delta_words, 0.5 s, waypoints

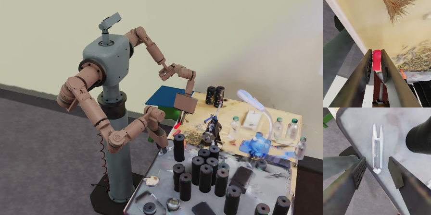R 4 1253 1396, 22 96 15, 59 -1 -81, 44. L 124 1263 1673, -24 90 -36, 83 -1 -56, 15. Camera 1293, 0 56 83, 100 0 0

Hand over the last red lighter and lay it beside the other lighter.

R right 2 down 20 tipaway 0 close 44 L down 10 away 1 tipaway 0 open 15
